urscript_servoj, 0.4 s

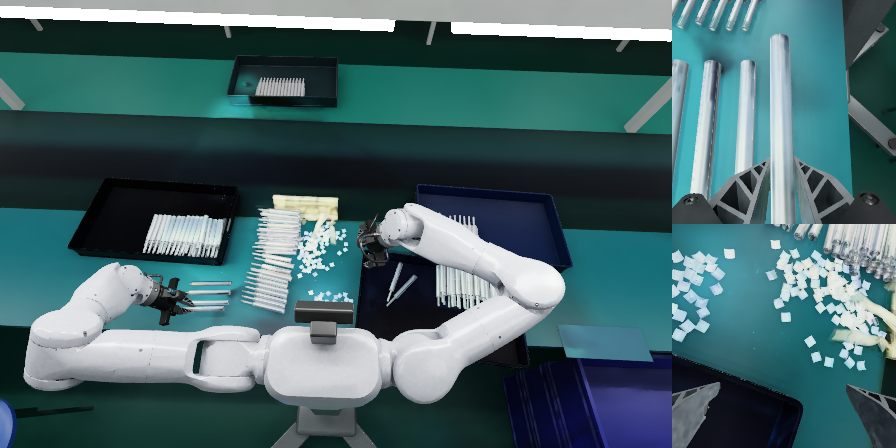R joints 29 -31 -32 -118 40 27 49, 369 -101 159, 15 39 -91, 94 22 25, 81. L joints 80 26 -31 -98 -37 -31 -51, 197 438 48, 3 -46 -89, -100 -5 0, 15. Camera -124 -16 1130, 52 0 -85, 3 -100 2
servoj([0.5057, -0.5354, -0.5510, -2.0571, 0.6935, 0.4645, 0.8583]) # right
rq_move(4) # right
servoj([1.3886, 0.4533, -0.5497, -1.7086, -0.6514, -0.5418, -0.8891]) # left
rq_move(208) # left

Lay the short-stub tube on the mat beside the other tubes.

rq_move(0) # right
servoj([1.4125, 0.3792, -0.5421, -1.6729, -0.5963, -0.5274, -0.8436]) # left
rq_move(255) # left
